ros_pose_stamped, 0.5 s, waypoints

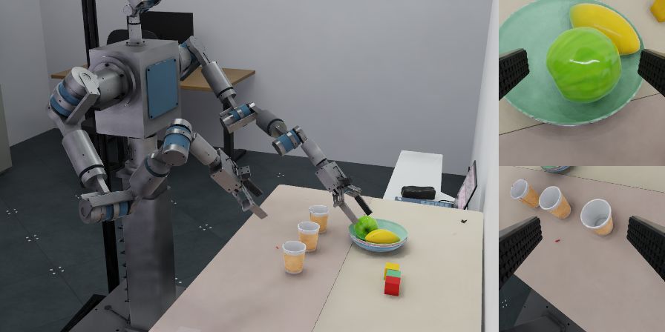R 542 -306 237, 41 55 -73, 44 -82 -37, 76. L 780 37 79, 70 -24 -67, -27 -96 6, 92. Camera 1023 -1745 906, -32 88 -34, 94 34 0
right_pose: {position: {x: 0.5418, y: -0.3058, z: 0.2370}, orientation: {x: -0.915, y: -0.165, z: -0.268, w: 0.252}}
right_gripper: {position: 0.0764}
left_pose: {position: {x: 0.7800, y: 0.0368, z: 0.0793}, orientation: {x: 0.908, y: -0.114, z: 0.395, w: 0.085}}
left_gripper: {position: 0.0917}

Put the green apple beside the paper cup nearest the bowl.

right_pose: {position: {x: 0.5418, y: -0.3056, z: 0.2371}, orientation: {x: -0.916, y: -0.162, z: -0.265, w: 0.255}}
right_gripper: {position: 0.0777}
left_pose: {position: {x: 0.7938, y: 0.0313, z: 0.0580}, orientation: {x: 0.906, y: -0.115, z: 0.397, w: 0.087}}
left_gripper: {position: 0.0933}
